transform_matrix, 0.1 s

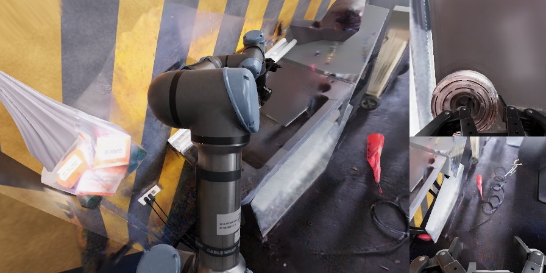R 376 -311 396, 46 -2 -89, 1 -100 3, 88. L 752 311 30, -1 -1 -100, -26 -97 1, 44. Camera 72 8 736, 44 48 -76, 49 -84 -24
right matrix: 0.886 0.013 0.463 0.376 0.024 -1.000 -0.018 -0.311 0.463 0.027 -0.886 0.396; gripper: 0.088
left matrix: 0.965 -0.261 -0.006 0.752 -0.261 -0.965 -0.009 0.311 -0.004 0.011 -1.000 0.030; gripper: 0.044

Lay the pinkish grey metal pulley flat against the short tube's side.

left matrix: 0.966 -0.260 -0.004 0.753 -0.260 -0.966 -0.006 0.316 -0.002 0.007 -1.000 0.030; gripper: 0.004
